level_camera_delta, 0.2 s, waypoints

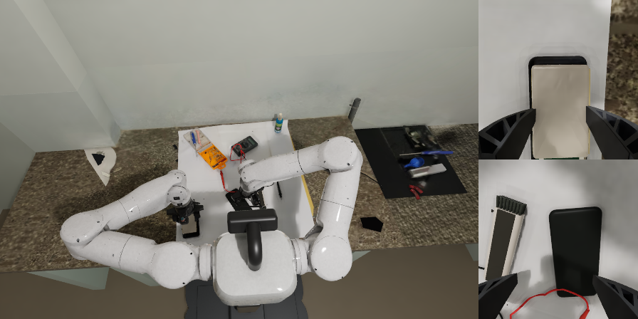R 18 1066 506, -7 99 13, -89 0 -46, 77. L -231 1089 396, 2 99 -15, -99 0 -15, 60. Camera 1138, -1 84 55, 100 1 0

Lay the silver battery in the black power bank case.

R474504490502490501501 L500501499500500500489
